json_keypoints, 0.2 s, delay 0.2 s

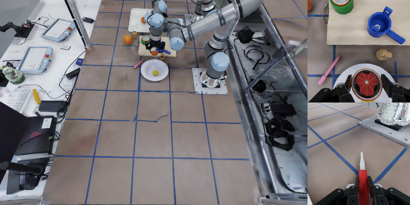R 331 -255 31, -54 -57 -62, -72 69 -1, 18. L 438 212 146, 1 -22 -98, -100 -1 -1, 58. Camera 462 1122 1000, -2 -48 -88, -100 -1 3
{"right": {"points": [395.2, -187.0, 105.8, 344.9, -268.5, 31.0, 317.1, -242.1, 30.7]}, "left": {"points": [436.8, 237.5, 263.6, 398.8, 211.3, 146.2, 476.5, 211.9, 146.6]}}

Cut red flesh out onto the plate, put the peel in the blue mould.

{"right": {"points": [395.7, -187.1, 95.7, 351.0, -275.3, 22.2, 310.8, -236.9, 21.7]}, "left": {"points": [476.5, 296.7, 214.7, 457.8, 308.4, 95.3, 495.7, 308.7, 95.4]}}
